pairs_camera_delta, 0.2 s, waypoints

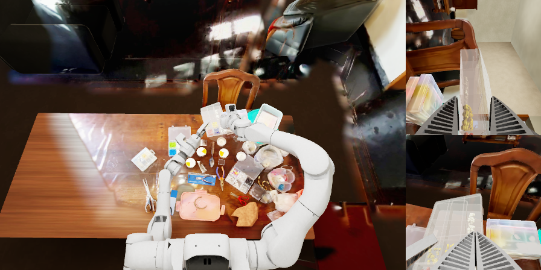R 116 -108 1283, -19 -25 95, 97 -20 14, 0. L 29 -67 1332, 58 -73 36, 2 -43 -90, 52. Camera 1415, 1 -42 -91

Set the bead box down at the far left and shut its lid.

R: position x=-5 y=+11 z=+37 rotation rx=-0.3 ry=+0.0 rz=-0.3 | L: position x=-1 y=-1 z=-1 rotation rx=+0.0 ry=+0.2 rz=-0.8 grip=-10
